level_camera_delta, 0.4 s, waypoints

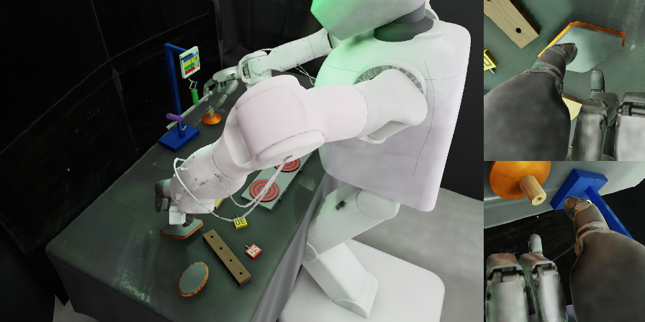R -121 791 1190, -43 81 -40, 68 0 -74, 49, tips -49 -67 200, -46 -127 200, -24 -79 95, -4 -82 90, 15 -87 80. L -180 786 623, -18 97 -18, -70 0 71, 32, tips -47 76 196, -45 117 196, -25 78 98, -4 80 93, 15 85 83. Camera 870, -1 68 73, 100 2 0

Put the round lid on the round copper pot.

R497512497500503500494t500500500i500500500 L500500500500500500502t500500500i500500500m500500500r500500500
